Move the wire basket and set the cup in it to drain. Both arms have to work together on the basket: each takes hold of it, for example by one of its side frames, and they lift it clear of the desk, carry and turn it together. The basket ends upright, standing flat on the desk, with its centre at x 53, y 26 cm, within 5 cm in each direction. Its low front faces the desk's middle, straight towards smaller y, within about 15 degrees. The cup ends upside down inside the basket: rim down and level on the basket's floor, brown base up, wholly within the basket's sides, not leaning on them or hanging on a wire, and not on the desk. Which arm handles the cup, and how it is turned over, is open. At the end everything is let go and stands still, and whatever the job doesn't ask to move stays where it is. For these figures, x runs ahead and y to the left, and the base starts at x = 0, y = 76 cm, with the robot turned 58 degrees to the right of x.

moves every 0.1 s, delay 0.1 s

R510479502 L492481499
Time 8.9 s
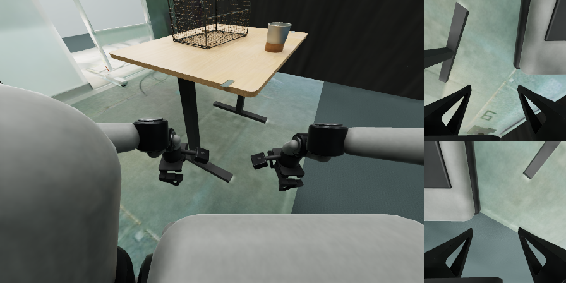C546 R556617318498600497498503600089e615527268 L471613322501600502498502400089e414526267

R519459500 L482459501
R529440502 L473444501
R530437501e495450456 L470440502
R529440499e492456456 L472442499e509457456
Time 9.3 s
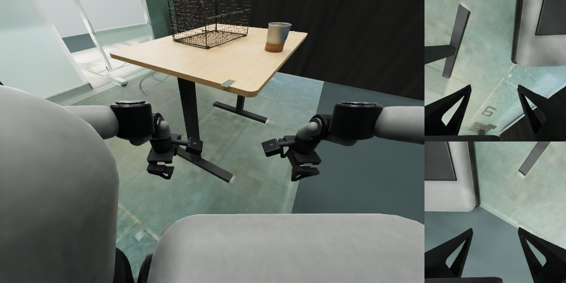C546 R563600320497600498497502600089e615517259 L465600321502600501497501400089e414516258

R529441502 L473443500e511464457
R525449500 L475448503502498501500
R521457499 L478452505503498501500
R513476497 L488474500
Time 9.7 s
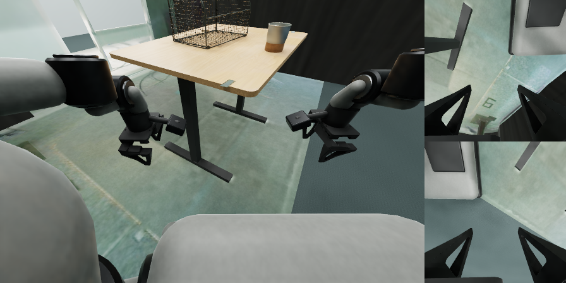C546 R573579322498600498497502600089e613505246 L457581320501600501497501400089e417504244

R505493496 L493488501
R499501494 L498496501
R499502494 L498497501
R499503493 L498497501
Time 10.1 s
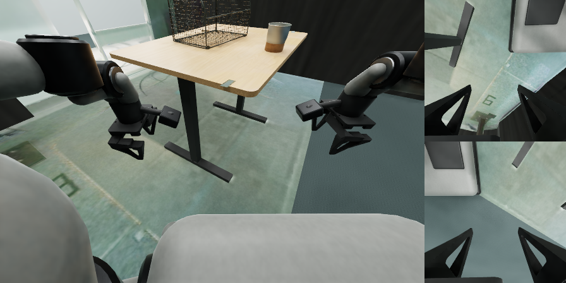C546 R576574322499600500499500600089e612503242 L454576320500600502497502400089e417503241

R499503493 L498497501
R499501496 L499497501
R499500498 L500498500
hold
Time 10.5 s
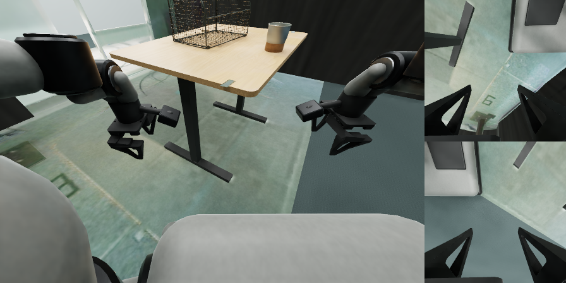C546 R576574322498600498498502600089e612503242 L454576320501600502498502400089e417503241

hold
R500493499e500493500 L500493500e500493500
R500486500e500486500 L500486500e500486500
R500481499e500480500 L500479501e500480499
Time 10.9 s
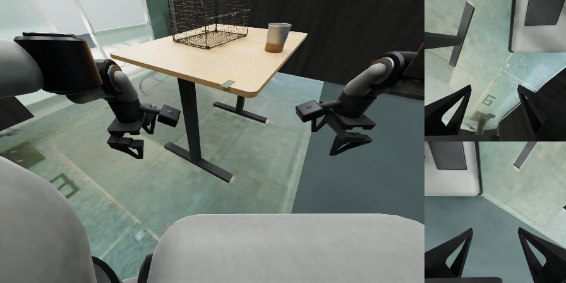C546 R576574321498600498498502600089e612503242 L454576320501600502498502400089e417502241

R500478500e500478500 L500478500e500478499
R500478500e500478500 L500478500e500478499
R500478500e500478500 L501479500e500478500
R500478499e500478500 L501478500e499478500
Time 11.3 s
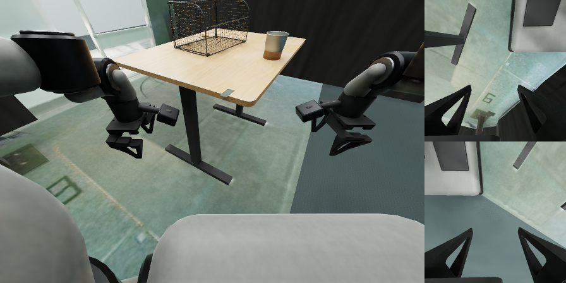C546 R576574321498600498498502600089e612503242 L454575320500600502499502400089e417502240

R500478499e500478500 L501478500e499478500
R500478500e500478500 L501479499e499478500
R500479500e500478501 L501480498e499478500
R500478500e500478500 L501480498e500478500
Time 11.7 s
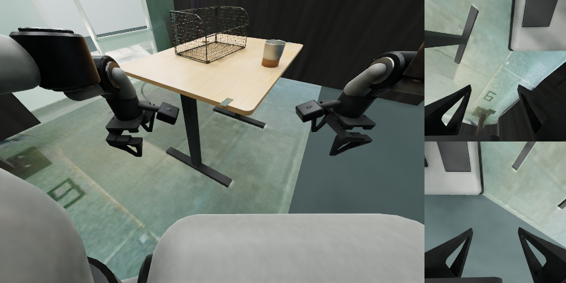C546 R576574321498600498498502600089e612503242 L454575321500600503499503400089e418502240

R501478499e500478500 L501479499e500478500
R501479499e500478500 L501479499e500478500
R500478500e500478500 L501479499e500478500
R500479500e500478500 L501479499e500478500
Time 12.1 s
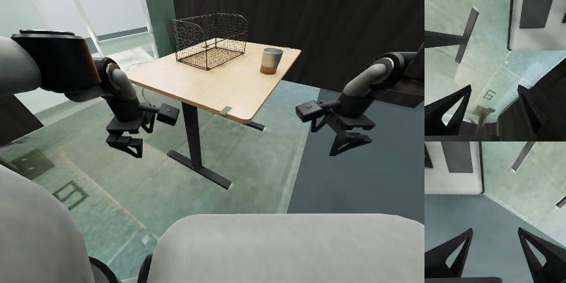C546 R576574321498600497498503600089e612503242 L454575320500600502499502400089e417502240

R500478500e500478500 L501478499e499478500
R501478500e500478500 L501478500e499478500
R501478500e500478500 L501478500e500478500
R501478500e500478500 L501480498e500478500
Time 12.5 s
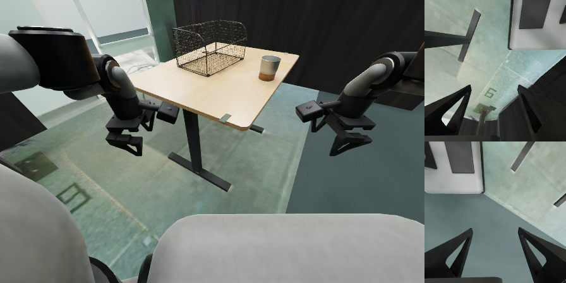C546 R575574321498600497498503600089e612503242 L454574321500600503499503400089e417502240

R501478500e500478500 L501480498e500478500
R500478500e500478500 L500478500e500478500
R500478500e500478501 L500478500e500478500
R500478501e500478501 L500478500e500478500
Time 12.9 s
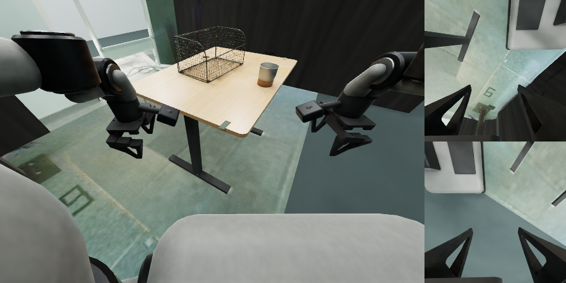C546 R575574321498600497498503600089e612503242 L454575320500600502499502400089e417502240

R501478500e500478500 L500478500e500478500
R500478500e500478500 L501478500e500478500
R500478500e500478500 L501478500e500478500
R500478501e500478500 L500478500e499478500
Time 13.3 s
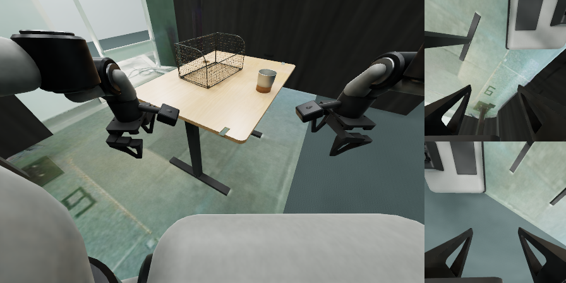C546 R575574321498600497498503600089e612503242 L454575320500600502499503400089e418502240

R501478500e500477500 L501479500e499478501
R501478500e500477500 L501479499e499478500
R501478500e500478500 L501480499e500478500
R501478500e500478500 L501480499e500478500
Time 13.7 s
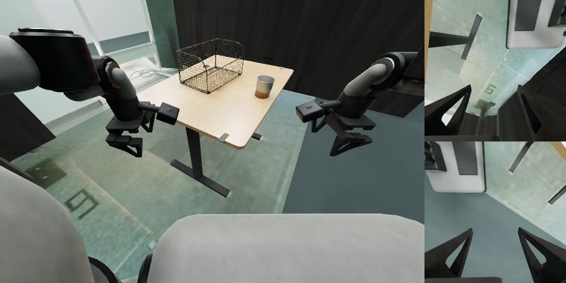C546 R576574321498600497498503600089e612503242 L454575321500600503499503400089e418502240

R501478501e500478500 L501480499e499478500
R500478501e500478501 L501477501e499478500
R501478501e500478500 L500478500e499478500
R501478500e500478500 L500479499e500478500
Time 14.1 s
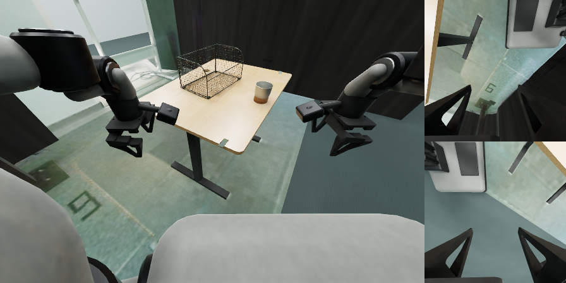C546 R576574321498600497498503600089e612503242 L454575321500600503499503400089e418502240

R501478500e500478500 L501480498e500478500
R500478500e500478500 L501479500e500478500
R500478500e500478501 L501480499e500478500
R500478501e500478501 L501479500e499478500
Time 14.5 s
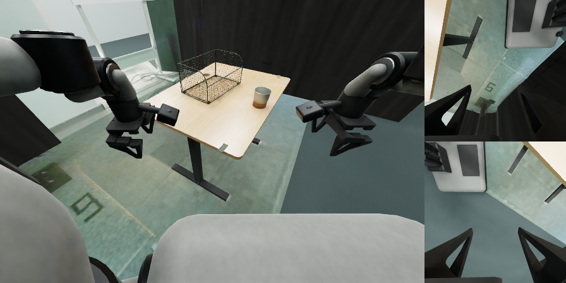C546 R576574321498600497498503600089e612503242 L454575320500600502499502400089e417502240

R501478501e500478500 L501478501e499478500
R501478501e500478500 L501479500e499478500
R501478500e500478500 L500478500e500478500
R501478500e500478500 L500478500e500478500
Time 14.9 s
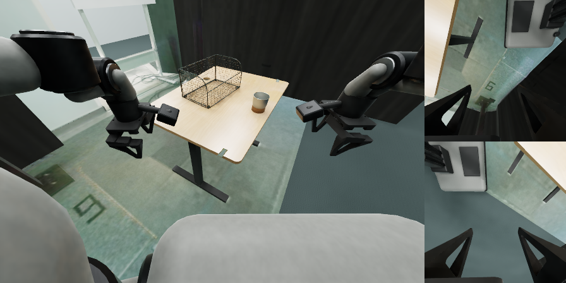C546 R576574321498600497498503600089e612503242 L454575320500600502499502400089e418502240

R500478500e500478500 L501478500e500478500
R500478500e500478501 L501479499e499478500
R500478501e500478501 L501479500e499478500
R501478500e500478501 L501478500e500478500
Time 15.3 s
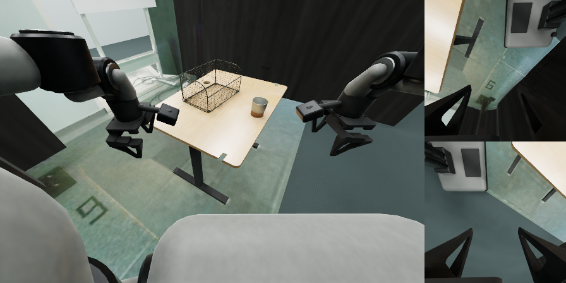C546 R576574321498600497498503600089e612503242 L454575321500600503499503400089e418502240

R500478501e500478500 L501479499e500478500
R500478500e500478500 L501480499e499478500
R500482501e500483500 L501484500e499483500
R501489500e500490500 L501491499e500490500
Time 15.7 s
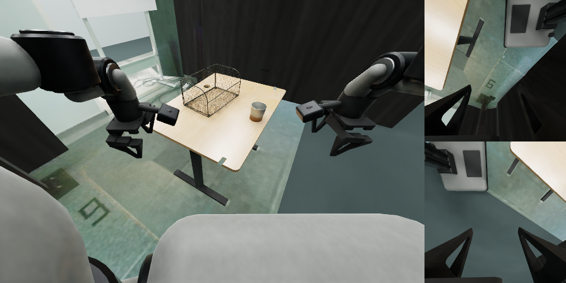C546 R576574321498600497498503600089e612503242 L454575320500600502499502400089e418503240

R501496500e501495500 L501496499e499495500
Re501497501 Le499497501
Re501498502 Le499498501
Re501498501 Le499498501
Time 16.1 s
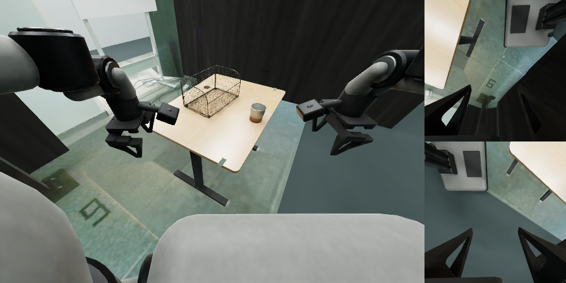C546 R576574321498600497498503600089e612502242 L454575320500600503499503400089e418502240

hold
hold
hold
hold
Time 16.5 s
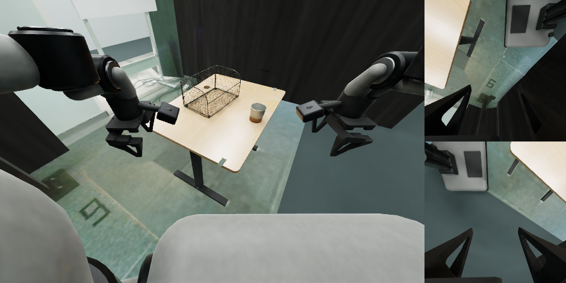C546 R576574321498600497498503600089e612503242 L454574321500600503498503400089e418502240

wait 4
B503504497
B505508494
B508512492
B510515491
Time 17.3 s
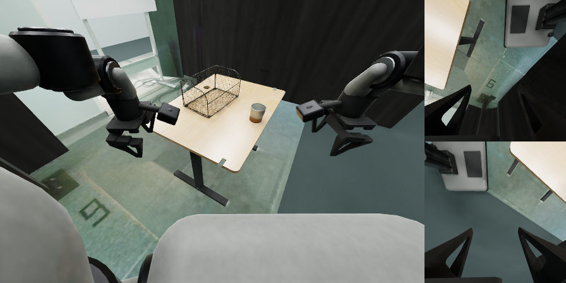C546 R576574321498600497498503600089e612503242 L454574320500600503498503400089e417502240

B511516490
B511517489
B511517489
B511517489
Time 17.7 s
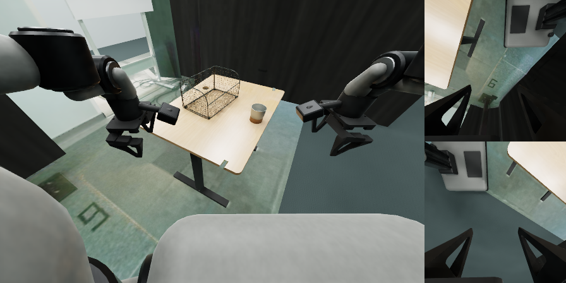C546 R576574321498600497498503600089e612503242 L454574320500600503498503400089e418502240

B511517489
B511517489
B511517489
B511517489
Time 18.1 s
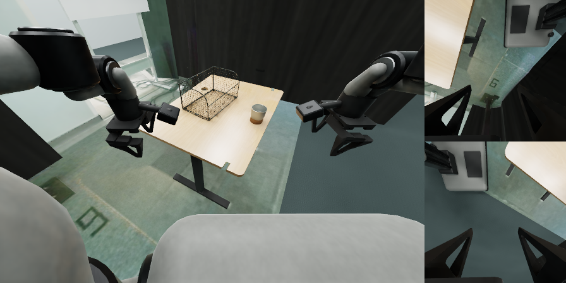C546 R576574321498600497498503600089e612503242 L454574320500600503498503400089e418502240

B510516489
B510516490
B510516490
B511517490
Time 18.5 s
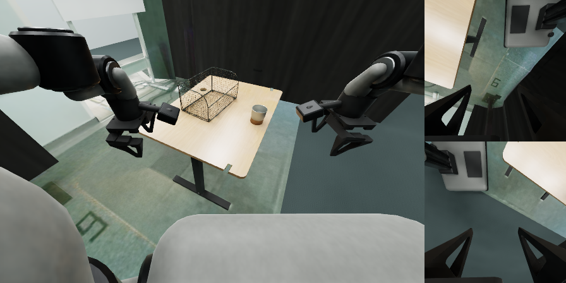C546 R576574321498600497498503600089e612503242 L454574320500600503498503400089e418502240

B511517489
B511517489
B511517489
B511517489
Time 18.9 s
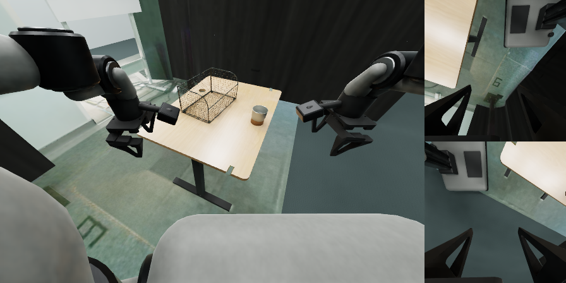C546 R576574321498600497498503600089e612503242 L454574320500600503498503400089e418502240

B511517490
B511516489
B511516489
B511516489
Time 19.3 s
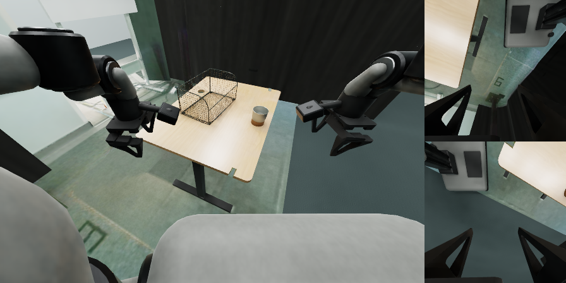C546 R576574321498600497498503600089e612503242 L454574320500600503498503400089e418502240

B510517490
B510517490
B510517489
B511517489
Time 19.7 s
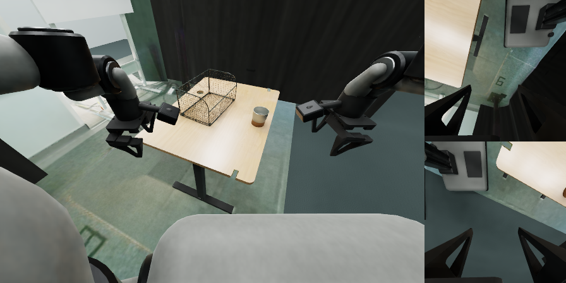C546 R576574321498600497498503600089e612503242 L454574320500600503498503400089e418502240

B511517489
B511517490
B511517489
B511517489
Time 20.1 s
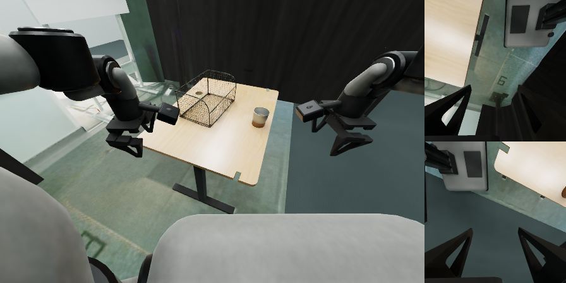C546 R576574321498600497498503600089e612503242 L454574320500600503498503400089e418502240

B511516489
B511516489
B511516490
B510517490
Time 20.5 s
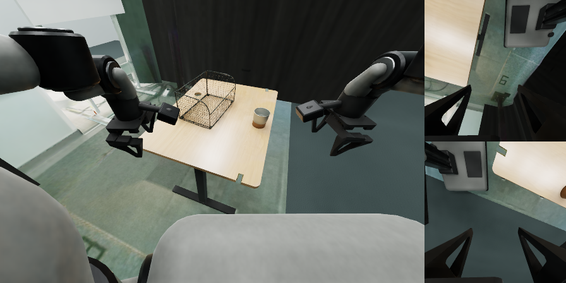C546 R576574321498600497498503600089e612503242 L454574320500600503498503400089e418502240

B510517489
B510517489
B511517489
B511517489
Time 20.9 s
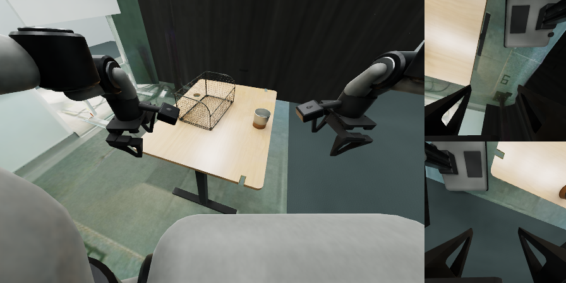C546 R576574321498600497498503600089e612503242 L454574320500600503498503400089e418502240

B511517490
B511517490
B511517490
B511517489
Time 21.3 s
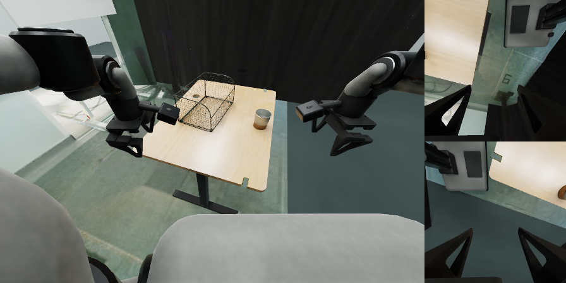C546 R576574321498600497498503600089e612503242 L454574320500600503498503400089e418502240

B510517489
B510517489
B510517489
B511516489
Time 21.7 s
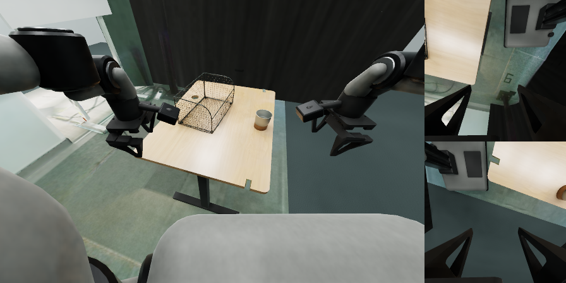C546 R576574321498600497498503600089e612503242 L454574320500600503498503400089e418502240

B511516489
B511517490
B510517490
B510517490
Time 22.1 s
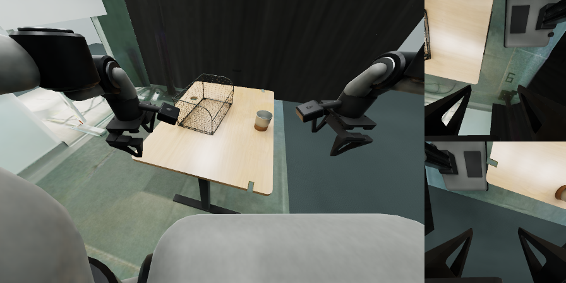C546 R576574321498600497498503600089e612503242 L454574320500600503498503400089e418502240

B510517489
B511517489
B511517489
B511517489
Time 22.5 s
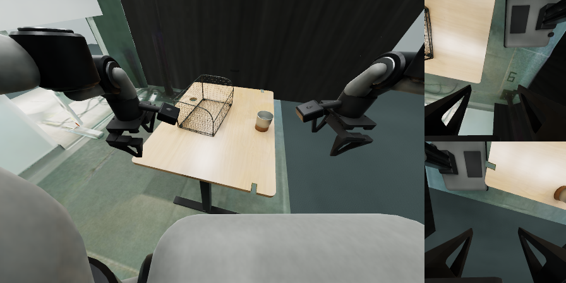C546 R576574321498600497498503600089e612503242 L454574320500600503498503400089e418502240

B511517489
B511517489
B510517489
B510517489
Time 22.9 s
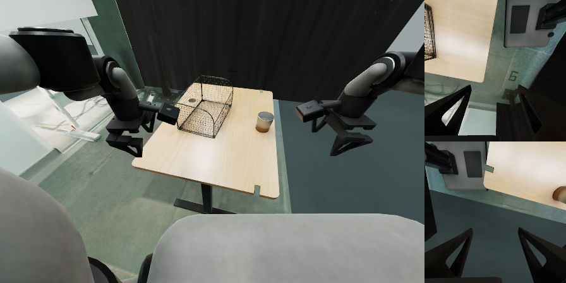C546 R576574321498600497498503600089e612503242 L454574320500600503498503400089e418502240

B510517489
B511517490
B511517490
B511517490
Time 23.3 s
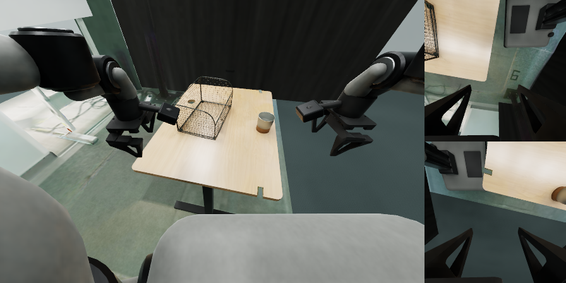C546 R576574321498600497498503600089e612503242 L454574320500600503498503400089e418502240

B510517489
B510517489
B510517489
B511517489
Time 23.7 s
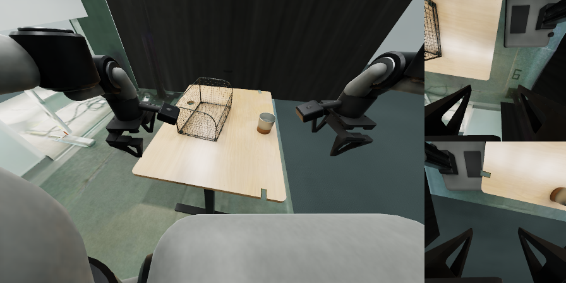C546 R576574321498600497498503600089e612503242 L454574320500600503498503400089e418502240

B511517490
B511517490
B510517489
B510517489
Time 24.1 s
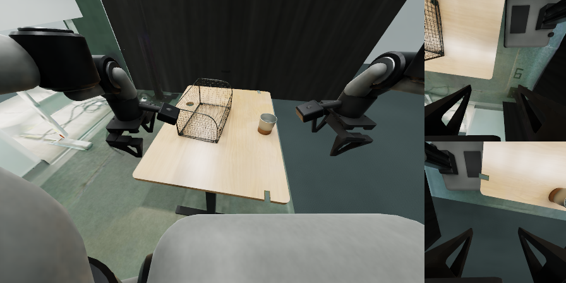C546 R576574321498600497498503600089e612503242 L454574320500600503498503400089e418502240

B510516489
B510516489
B511517490
B511517490
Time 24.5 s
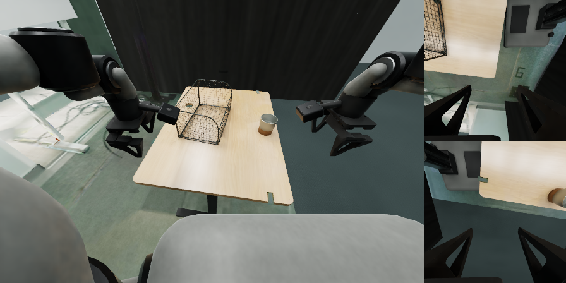C546 R576574321498600497498503600089e612503242 L454574320500600503498503400089e418502240

B511517489
B511517489
B510517489
B510517489
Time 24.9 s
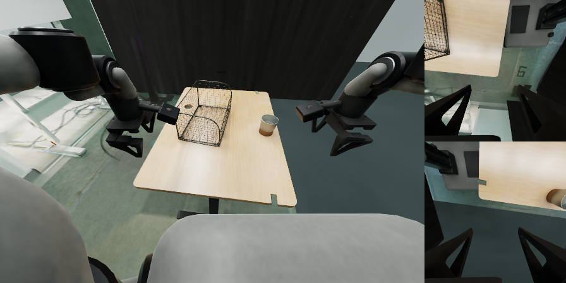C546 R576574321498600497498503600089e612503242 L454574320500600503498503400089e418502240

B510517490
B510517490
B510517490
B510517489
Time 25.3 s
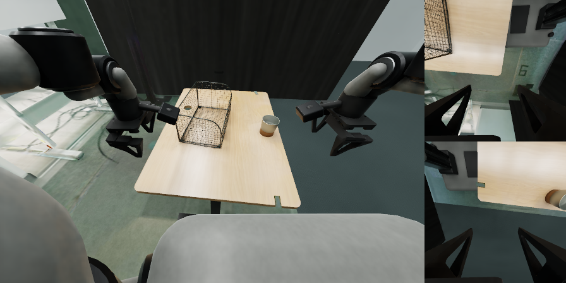C546 R576574321498600497498503600089e612503242 L454574320500600503498503400089e418502240

B511517489
B511517489
B511517489
B510517489
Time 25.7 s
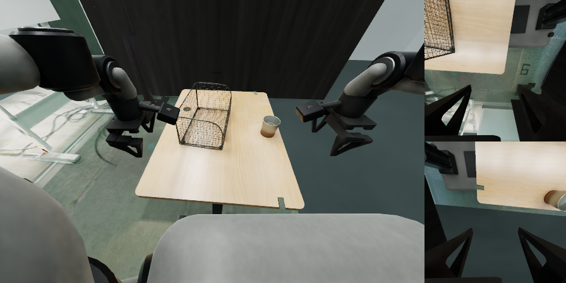C546 R576574321498600497498503600089e612503242 L454574320500600503498503400089e418502240

B510517490
B510517490
B510517489
B510517489
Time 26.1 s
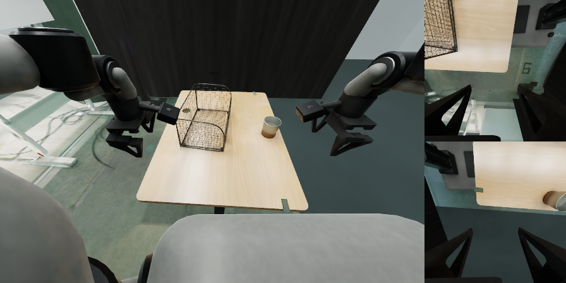C546 R576574321498600497498503600089e612503242 L454574320500600503498503400089e418502240

B510517489
B510517489
B511517490
B511517490
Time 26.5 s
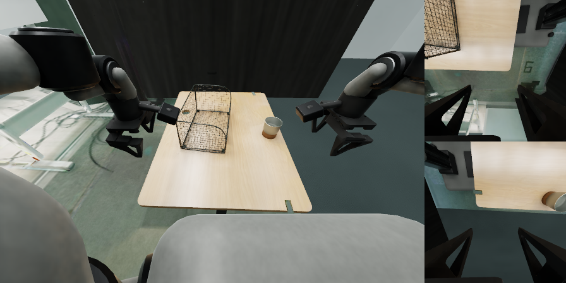C546 R576574321498600497498503600089e612503242 L454574320500600503498503400089e418502240

B511517490
B510517489
B510517489
B507513492
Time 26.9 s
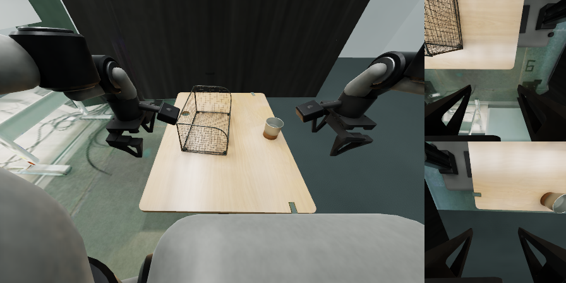C546 R576574321498600497498503600089e612503242 L454574320500600503498503400089e418502240

B505509496
B503505498
hold
hold
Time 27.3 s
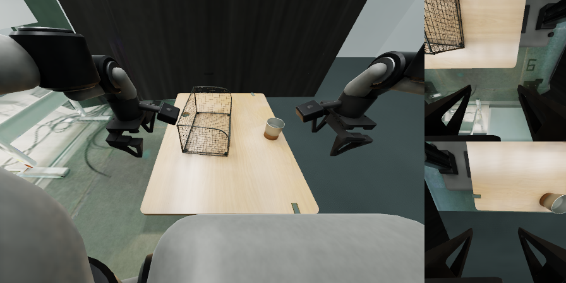C546 R576574321498600497498503600089e612503243 L454574320500600503498503400089e418502241

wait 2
R488501505 L502501511501508501500
R477502510500501501500 L505502523502516502500
R462503516501501502495 L507503535503523503494
R456503520502502503495 L510504539503527503494
